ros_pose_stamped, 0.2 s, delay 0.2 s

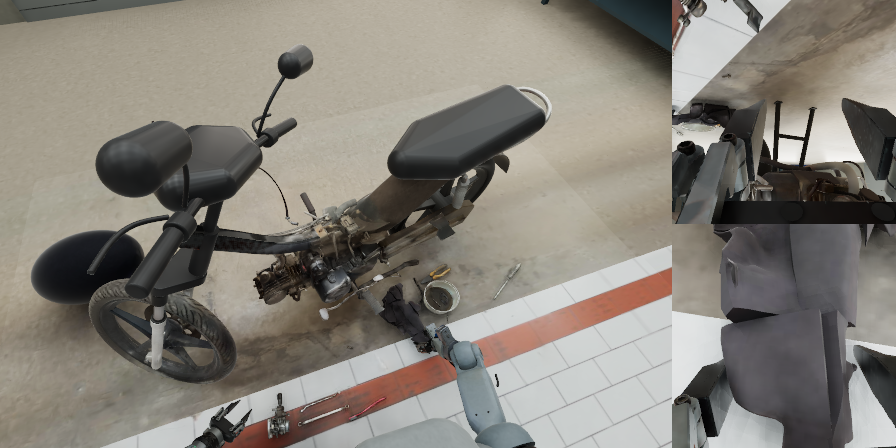R 379 -366 66, 48 14 -87, 27 -96 -1, 76. L 294 337 240, 51 -55 -67, 73 68 0, 49. Camera 112 74 1493, 53 -14 -83, -26 -96 0
right_pose: {position: {x: 0.3788, y: -0.3661, z: 0.0661}, orientation: {x: -0.957, y: -0.131, z: -0.254, w: 0.040}}
right_gripper: {position: 0.0761}
left_pose: {position: {x: 0.2943, y: 0.3373, z: 0.2401}, orientation: {x: 0.362, y: 0.838, z: -0.165, w: 0.374}}
left_gripper: {position: 0.0489}

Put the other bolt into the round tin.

right_pose: {position: {x: 0.3647, y: -0.3371, z: 0.0729}, orientation: {x: -0.962, y: -0.082, z: -0.259, w: 0.021}}
right_gripper: {position: 0.0743}
left_gripper: {position: 0.0495}
